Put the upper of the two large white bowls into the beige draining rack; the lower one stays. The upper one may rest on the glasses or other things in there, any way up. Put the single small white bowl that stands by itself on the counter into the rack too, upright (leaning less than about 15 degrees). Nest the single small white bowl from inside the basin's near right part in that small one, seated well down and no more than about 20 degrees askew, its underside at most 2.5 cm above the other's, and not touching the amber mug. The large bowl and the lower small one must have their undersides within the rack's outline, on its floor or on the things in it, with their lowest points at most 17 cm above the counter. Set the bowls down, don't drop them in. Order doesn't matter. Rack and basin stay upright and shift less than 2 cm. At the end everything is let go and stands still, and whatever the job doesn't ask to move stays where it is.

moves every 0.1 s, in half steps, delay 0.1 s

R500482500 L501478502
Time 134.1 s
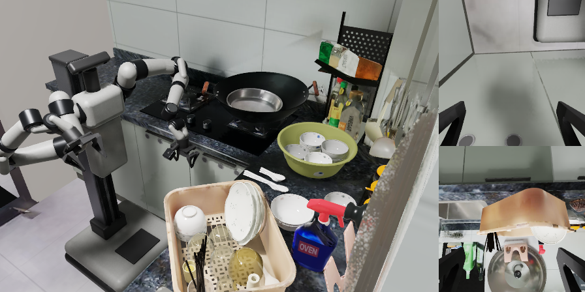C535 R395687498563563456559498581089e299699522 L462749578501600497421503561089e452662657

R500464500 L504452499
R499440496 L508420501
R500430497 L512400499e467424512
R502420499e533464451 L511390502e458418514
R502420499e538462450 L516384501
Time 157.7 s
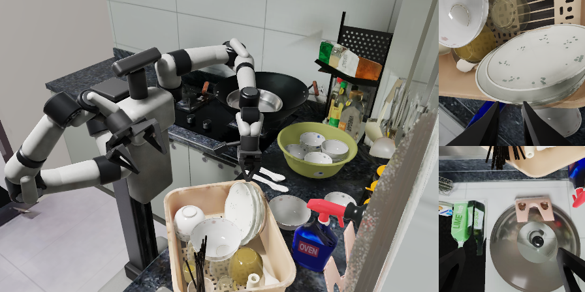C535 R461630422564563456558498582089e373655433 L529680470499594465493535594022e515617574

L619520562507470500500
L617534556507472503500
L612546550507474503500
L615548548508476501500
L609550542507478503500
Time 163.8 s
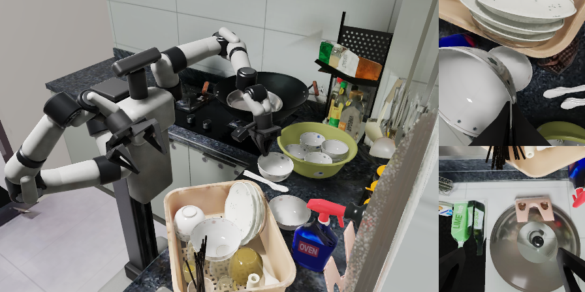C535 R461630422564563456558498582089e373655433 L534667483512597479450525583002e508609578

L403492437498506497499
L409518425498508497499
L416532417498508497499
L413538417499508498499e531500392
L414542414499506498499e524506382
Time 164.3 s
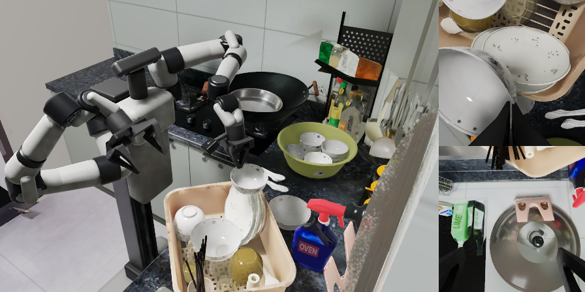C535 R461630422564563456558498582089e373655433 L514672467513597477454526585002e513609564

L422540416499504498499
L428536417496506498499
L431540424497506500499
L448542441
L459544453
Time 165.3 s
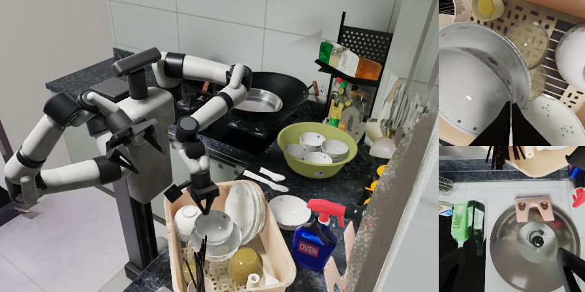C535 R461630422564563456558498582089e373655433 L491693443511597478457525587002e518622526

L508490494
L508490494
L508490494
L505490496
L505492496
L503494498
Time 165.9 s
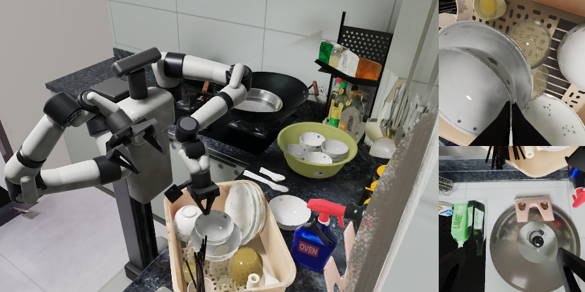C535 R461630422564563456558498582089e373655433 L491692442512597477457526586002e518621526

L502494499
L502496499
hold
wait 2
L503516498492502496500
L507536493484502492499
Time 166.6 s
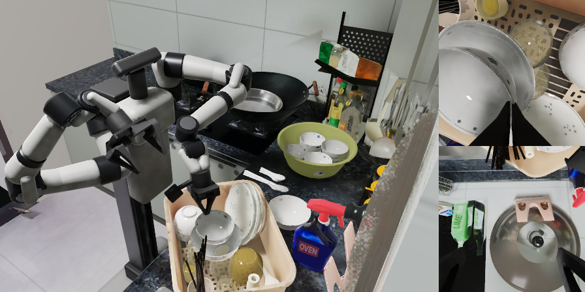C535 R461630422564563456558498582089e373655433 L493691440514595473458531585002e518623526

L501550502489500495499
L493552507496500501499
L491536501
L493530500
L492526503
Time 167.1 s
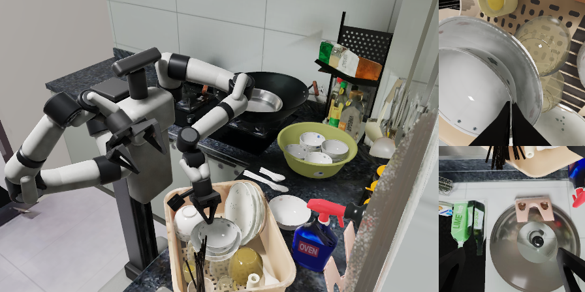C535 R461630422564563456558498582089e373655433 L493702440517593467459537583002e520630526

L496522501
L492512503
L494506502
L494504502
L494504502
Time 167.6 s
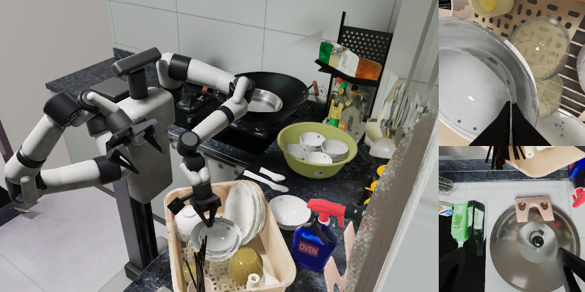C535 R461630422564563456558498582089e373655433 L494704440517593467459537583002e520632525

L494504502
L494504502
L494502502
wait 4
L500498500500500500514
L500498500500500500510
L500498500501500502507
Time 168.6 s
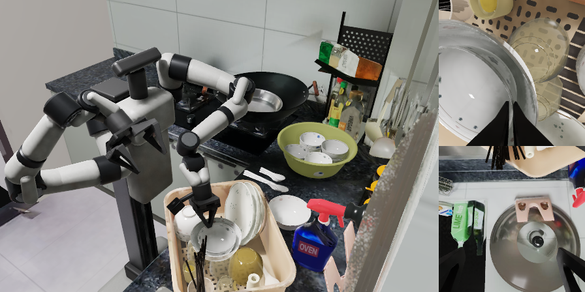C535 R461630422564563456558498582089e373655433 L493704440517593467459537583011e520632525

hold
L501500504
hold
L499480508
L496458515
L508432536500496500506
L524424557503490500506
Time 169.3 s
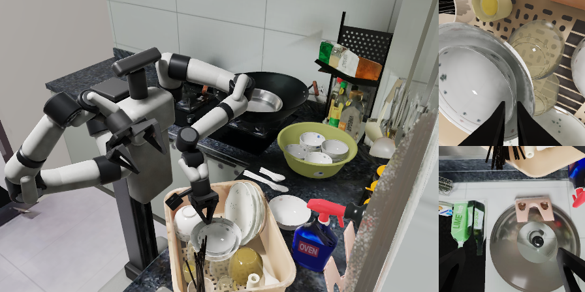C535 R461630422564563456558498582089e373655433 L492697443515593466459537583013e520628531

L552440586505482504500
L570456600505478506500
L584474610509476509500
L586480606507476510500e470448630
L588482602507470510500e459450618
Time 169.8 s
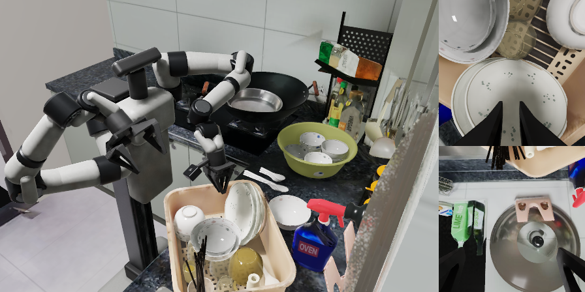C535 R461630422564563456558498582089e373655433 L505688464514595474445530578016e520619553

L591484602507464510500
L586492603509464513500
L586496603509466513500
L590496601508466514500
L588496602508466514500
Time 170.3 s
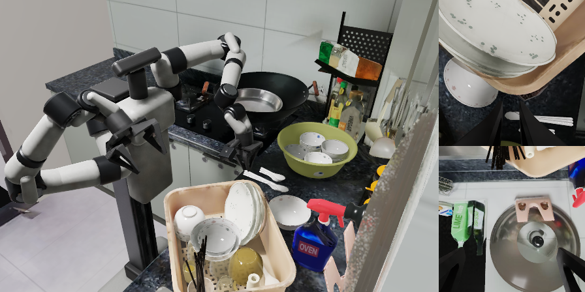C535 R461630422564563456558498582089e373655433 L529686491509598485421517559016e509611577

L588496602508466511500e457484546
L587498600508468511500e464488536
L586498599507468513500
L586502596507470513500
L588510595507474510500
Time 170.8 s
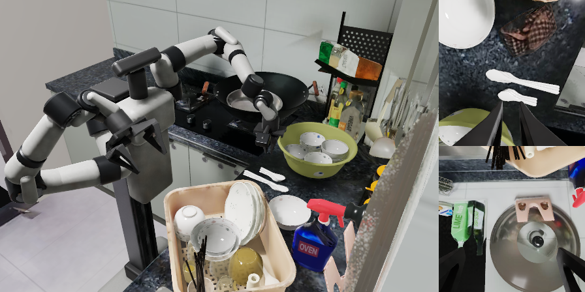C535 R461630422564563456558498582089e373655433 L551687516501600493406503534016e502610587

L586516596506480508500
L585518594503484508500
L588520595503482508500
L585524594505482506500
L583528591506484508500
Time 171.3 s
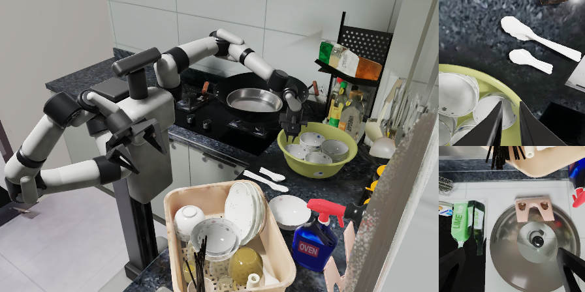C535 R461630422564563456558498582089e373655433 L574691541496600497402497518016e505614587

L582530586504486509500
L582530584504486509500
L580538583506486508500
L577546580504486509500
L550568553503492508500
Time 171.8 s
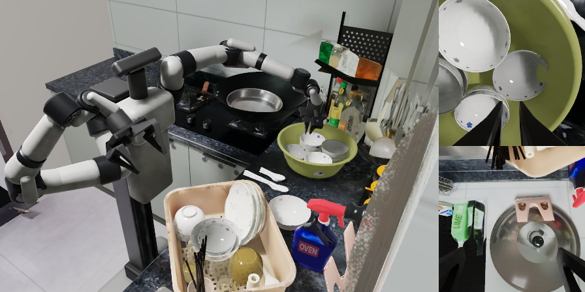C535 R461630422564563456558498582089e373655433 L595697561492600499400492505016e513621582

L524588530502496506500
L505580504
L500560497
L502524499
L504504502
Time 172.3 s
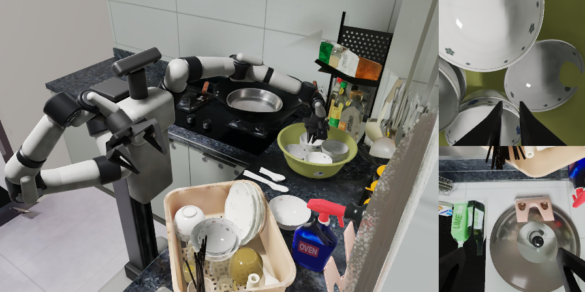C535 R461630422564563456558498582089e373655433 L599714567488599500401488502016e520631576

L504496502
L504496499
L503496500
hold
hold
hold
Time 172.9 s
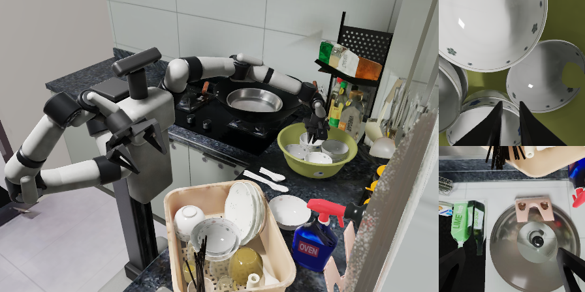C535 R461630422564563456558498582089e373655433 L600714567488599500401488502016e520632576

hold
L500518500
L498536501
L495548504
L496550501
L499540498
L498534501
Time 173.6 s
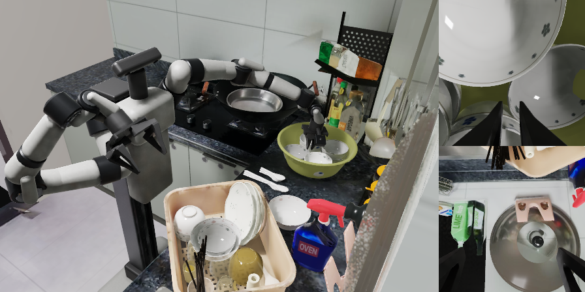C535 R461630422564563456558498582089e373655433 L599724568489599500401489502016e522636575

L498524501
L498518501
L500510500500500500484
L502502499500500500484
hold
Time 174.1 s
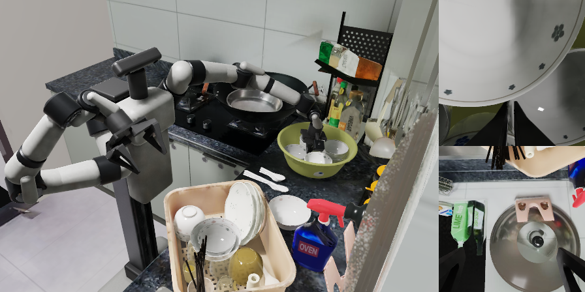C535 R461630423564563456558498582089e373655433 L599728568489599500401489501004e522639574

hold
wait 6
L497484500
L496468501
L496440501
L499414506
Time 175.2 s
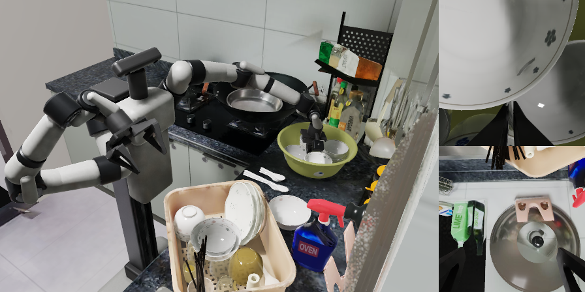C535 R461630422564563456558498582089e373655433 L598725567488599501401488504004e522636575

L501388509501496504497
L503376508501496512497
L494374482499500513497
L480380462499502508497
L460406428498506504497
